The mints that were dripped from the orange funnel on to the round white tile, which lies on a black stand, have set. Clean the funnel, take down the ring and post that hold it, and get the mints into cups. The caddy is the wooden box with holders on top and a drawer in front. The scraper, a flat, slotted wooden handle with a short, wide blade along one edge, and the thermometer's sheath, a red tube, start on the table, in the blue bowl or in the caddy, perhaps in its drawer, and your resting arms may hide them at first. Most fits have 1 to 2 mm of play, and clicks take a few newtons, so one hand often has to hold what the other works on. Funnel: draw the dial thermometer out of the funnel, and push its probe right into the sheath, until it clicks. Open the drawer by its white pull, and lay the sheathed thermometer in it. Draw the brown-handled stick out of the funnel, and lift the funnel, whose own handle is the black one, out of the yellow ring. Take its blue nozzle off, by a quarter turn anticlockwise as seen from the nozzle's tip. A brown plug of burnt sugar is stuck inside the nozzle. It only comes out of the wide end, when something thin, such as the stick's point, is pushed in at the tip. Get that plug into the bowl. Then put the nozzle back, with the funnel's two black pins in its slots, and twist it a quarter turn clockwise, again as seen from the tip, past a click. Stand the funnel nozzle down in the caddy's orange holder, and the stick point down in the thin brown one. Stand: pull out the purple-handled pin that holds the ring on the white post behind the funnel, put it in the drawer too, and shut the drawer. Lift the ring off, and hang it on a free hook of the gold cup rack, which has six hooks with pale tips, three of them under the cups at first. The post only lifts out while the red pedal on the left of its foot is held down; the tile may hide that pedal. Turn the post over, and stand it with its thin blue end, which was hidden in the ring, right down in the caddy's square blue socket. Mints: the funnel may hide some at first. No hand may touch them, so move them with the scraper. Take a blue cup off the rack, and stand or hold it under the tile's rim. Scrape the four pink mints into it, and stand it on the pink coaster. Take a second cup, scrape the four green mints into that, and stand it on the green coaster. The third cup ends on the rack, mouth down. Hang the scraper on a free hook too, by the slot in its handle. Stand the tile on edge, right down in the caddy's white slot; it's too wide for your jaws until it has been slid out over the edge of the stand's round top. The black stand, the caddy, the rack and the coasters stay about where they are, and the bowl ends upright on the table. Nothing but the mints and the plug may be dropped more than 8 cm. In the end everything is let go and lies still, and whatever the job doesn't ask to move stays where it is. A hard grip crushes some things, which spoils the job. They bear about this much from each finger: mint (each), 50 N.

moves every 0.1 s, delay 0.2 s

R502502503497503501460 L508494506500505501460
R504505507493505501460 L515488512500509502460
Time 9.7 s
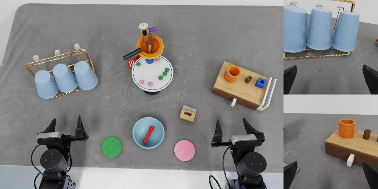C569 R573714307493523597600500507091 L426717312500522598599487503091

R507502510492508502465 L523476518502514502465
R508498512493510502484 L526464521505516502484
R507498511495509502494 L524465519506514502494
R508499511494510502500 L524467519505514503500
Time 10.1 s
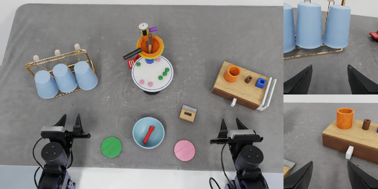C569 R574718309498535594600501501045 L432716316510528596599488493046

R507501512492510503500 L525468520503515503500
R507500511493509503500 L524469518504515502500
R506500509495508502500 L525470518504515503500
R505500508495507502500 L526470520503516503500
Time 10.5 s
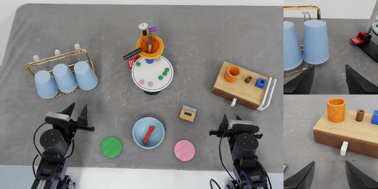C569 R576720313507546588599503490042 L441708323527527593596490475043

R505499507496506501500 L522472517503514503500
R505501508495506501500 L519477514503512502500
R506504508493508502500 L517479513502511502500
R508506511489510502500 L519478514502511502500
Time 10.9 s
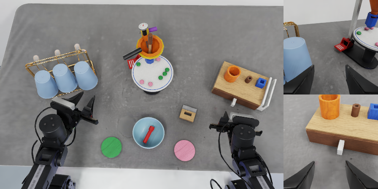C569 R578722316513553584598504483042 L449701329542527587591493458043

R509507513487512502500 L520477514502512502500
R509508512487512502500 L523476517502514503500
R509508510488512502500 L526473519501516503500
R508506507491510502500 L523476515501514502500
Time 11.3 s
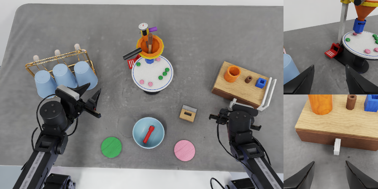C569 R580724321520566573596503472042 L456695334553528580584495446043

R507504505493508501500 L523478515501514502500
R507504504494507501500 L525477517501516503500
R506503503495505500500 L524477516502515503500
R505501501498504500500 L522479513501514503500
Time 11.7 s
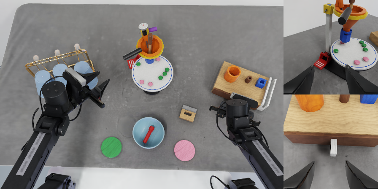C569 R581727324525574562592501462042 L465687340566530569573497432043

R503500500 L519482512501512502500
R503499500 L516484510501510502500
R503499500 L514487508501509501500
R503499500 L511488506501507501500
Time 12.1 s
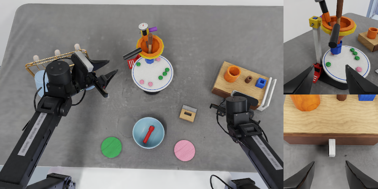C569 R582727325526576559591501459042 L473681346575532558561499421043

R502500501 L509489505500506501500
L508490505501505501500
L507491505501505501500
L507492505501505500500
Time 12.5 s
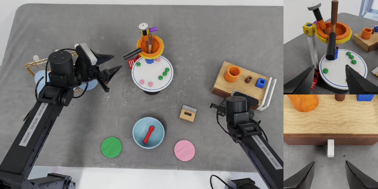C569 R583728324527576559591500458042 L476678348579533552555499417043

L507491504501505500500
L508491504501504500500
L506492503501503500500
L503494502
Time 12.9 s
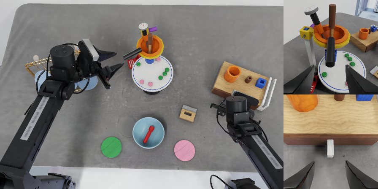C569 R583728325527576559591500458042 L478677349581534548551499414043

L502495501
L501495501
L501495502
L501495502
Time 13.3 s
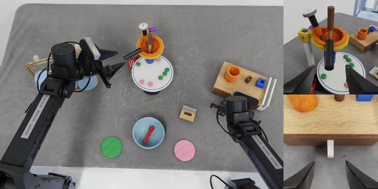C569 R583727325527576559591500458042 L479676350582534547550499413043

L501497501
L500498500
hold
hold
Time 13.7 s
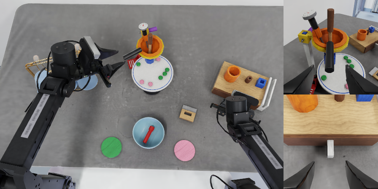C569 R583727325527576559591500458042 L479675350582533547549500413043

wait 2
R503507505 L509503506
R506514511 L518507511501500501500
R506519515 L523510516
R505520516 L524509517
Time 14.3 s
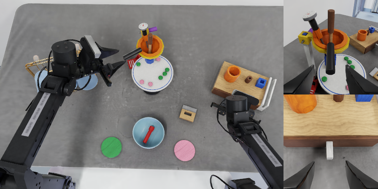C569 R584729326528576559590500457042 L481676351582533546549500413043

R503517514 L520506515
R502514512 L516504514
R500508507 L509501508
R499503502 L503500504
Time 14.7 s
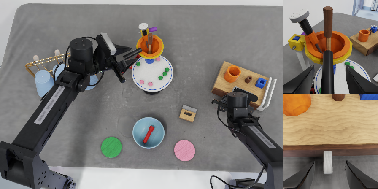C569 R587736331528576559590500456042 L490680356582534545548501412043

R498501501499498500460 L500499502501499499460
R498502500499499500460 L500499502501499499460
R498502499499499501473 L500500502500499500473
R500502497499499500489 L499502501499499500487
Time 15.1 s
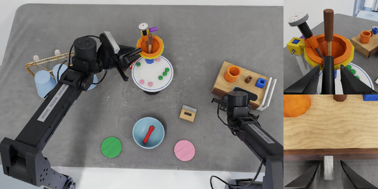C569 R587737333528576559590501457020 L492680357582533546548502412021

R500502497499499500489 L499502501499499500486
R500502498499500500489 L500501500500499500486
R495502487 L500494500
R490502477 L500487499
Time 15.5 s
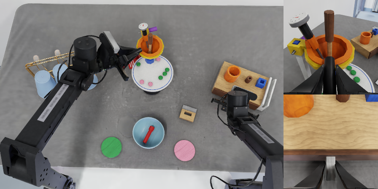C569 R587737333527576560591501458012 L492680357582533546549502413015

R487503470 L501486497500494500490
R486503469 L503485496501489499490
R487503470 L504484495502483499490
R489503472 L505484494503481498490
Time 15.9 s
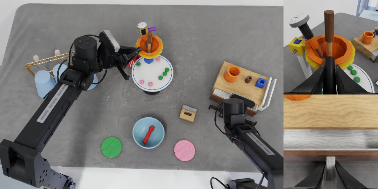C569 R583737325527575560591501458012 L492679357579535550554500416015

R494503482 L504484496503482497490
R498503492 L503485498504485497490
R499502497498500500531 L504486497504485497490
R499502497498500500531 L505486497504483497490
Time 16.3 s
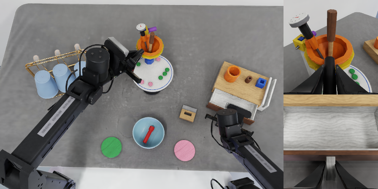C569 R579737318527575560591501458012 L494678354565537566571501429015

R497494494499500501523 L504485498504483497490
R495485493500500501505 L503485499504484497490
R494476489 L503486499504484497490
R493472486 L505486499504483497490
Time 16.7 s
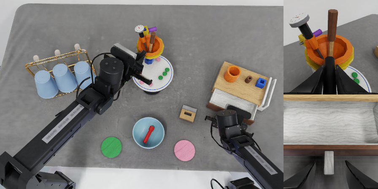C569 R579736315527577558591500458041 L496678353550537578584502445015

R495476486 L504487500504483497490
R498482488 L503489500503484497490
R500490493 L504489500502484497490
R500495498 L505490500502483497490
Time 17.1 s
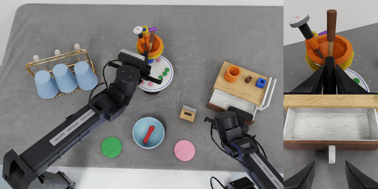C569 R576727311526577558591500458041 L498677352534535587593503463015

R500497501 L504491501502482498490
R500497502 L503491501502482498490
R500497501 L502492501502483498490
R500497501 L501493501502483498490
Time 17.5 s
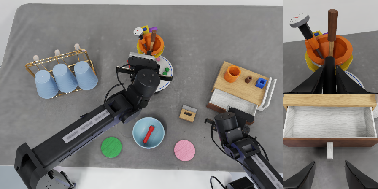C569 R576726310527577557591500458041 L502676351516535592598503481015

R500497501 L501494501502482498490
R500498501 L502496500502482499490
L501498500502483499490
L499499500502484499490
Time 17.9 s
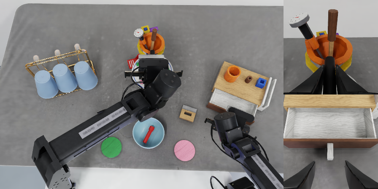C569 R576725310527577558591500458041 L504676351498534594600503501015

L498501500502488499490
L497503499502492500490
L497502500502495500490
L497501500502497500490
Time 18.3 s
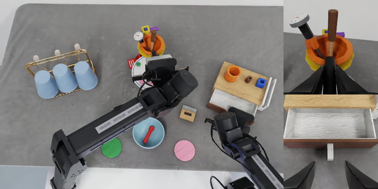C569 R576725310527577558591500458041 L506677351484534593599502516015

L497500500502497500490
L497502500502498500490
L497503500
L498502499
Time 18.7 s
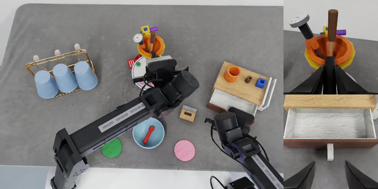C569 R576725310527577558591500458041 L506679351482534592598501519015

L498501500
L499501499499500501528
L499501499499500501528
L499500500499500501522
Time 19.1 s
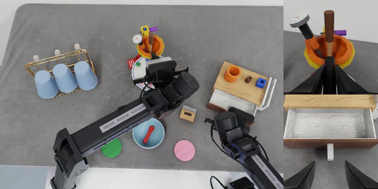C569 R576725310527577558591500458041 L505680351481532593598500520017

L500499500500500500505
hold
hold
hold
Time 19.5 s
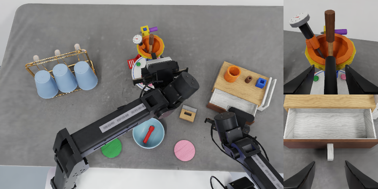C569 R576725310527577558591500458041 L505680351481533593598502520042

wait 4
L503496489
L506492477
L504489472
L503487471501499499500
L496488484503498497500
L490490496504498495500
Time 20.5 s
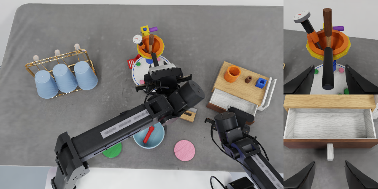C569 R576725310527577558591500458041 L508678344482533593598502519042

L486491506507498493500
L485490510509498491500
L486489511509499492500
L488490509508499493500
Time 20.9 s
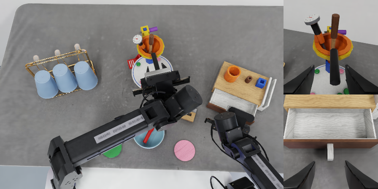C569 R576725310527577558591500458041 L505675342482529594598493521042

L490491508507500494500
L490492507506500494500
L492492507506501495500
L493493505505501495500
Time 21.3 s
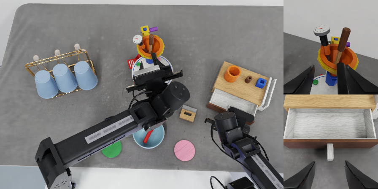C569 R576725310527577558591500458041 L500673346483522596596482521042

L497495503503501497500
L497496502502501498500
L495497503502501498500
L494496504503500497500
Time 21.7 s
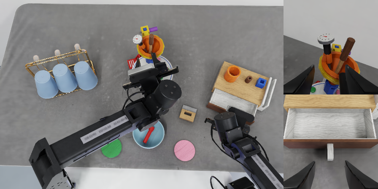C569 R576725310527577558591500458041 L498671348484517597595476520042

L494495504504500496500
L497496502502501498500
L499497501
hold
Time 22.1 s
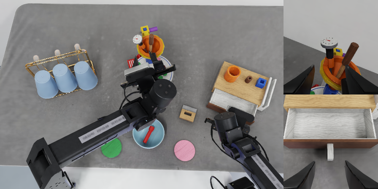C569 R576725310527577558591500458041 L496671350484515598594471520042

hold
hold
hold
hold
hold
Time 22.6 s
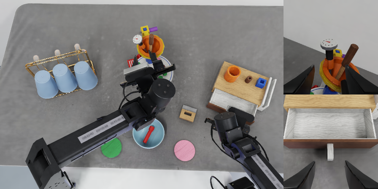C569 R576725310527577558591500458041 L496670350485514598594471519042

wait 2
L497502509502501500500
L495503519504503499500
L494502527504503499500
L497502530503502499500
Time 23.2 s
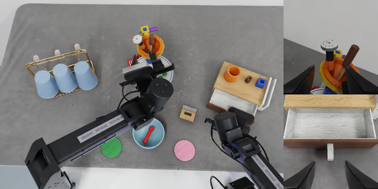C569 R576725310527577558591500458041 L495671352486513598594471518042

R487500498498500502500 L499505526
R475501496495500503500 L500503521
R467501494492501504500 L502501512
R465501492491502505500 L503501505
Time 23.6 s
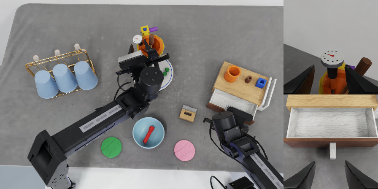C569 R573725310526578557591501458041 L493671362487511599594469515042

R465500491491502505500 L503501501
R465500490490502505500 L503501501500501500460
R464499490489502505500 L503501501500501500460
R464499490489502505500 L503502501500501500473
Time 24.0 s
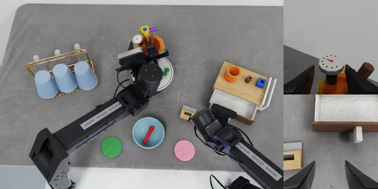C569 R558724309521584549591502459041 L493671364488511599594469515035

R479501491492501503500 L501501501500500500488
R479500491492501503500 L499494500500500500488
R472497491491501503500 L496487498500500500488
R476498492493500503500 L496488498
